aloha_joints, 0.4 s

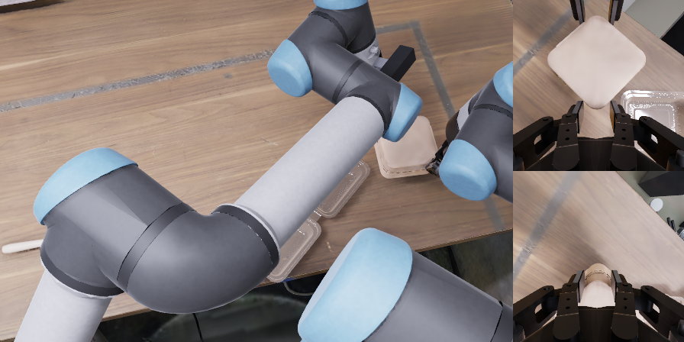R joints -227 -92 127 -126 -81 94, 409 -429 121, 13 10 -99, -63 78 0, 32. L joints -232 -43 61 -107 -114 89, 511 -345 116, -32 -26 -91, -64 77 1, 32. Camera 7 -4 1138, 41 -10 -91, -23 -97 0
[-4.042, -0.758, 1.058, -1.870, -1.997, 1.548, 0.38, -3.956, -1.598, 2.212, -2.193, -1.407, 1.648, 0.38]

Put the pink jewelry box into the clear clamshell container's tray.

[-4.027, -0.852, 1.219, -1.997, -2.003, 1.437, 0.38, -3.909, -1.601, 2.196, -2.159, -1.395, 1.565, 0.38]
